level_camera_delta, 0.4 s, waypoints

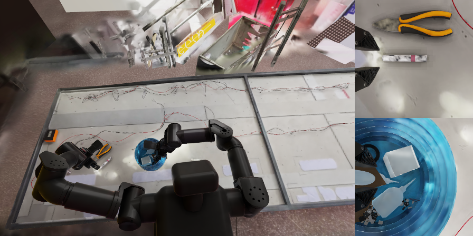R -143 1180 341, -37 93 2, 7 1 100, 35. L -531 1174 272, 0 100 0, 78 0 -63, 28. Camera 1229, 1 88 48, 100 -1 0

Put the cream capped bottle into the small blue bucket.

R520410500501500501501 L501500500501501499501
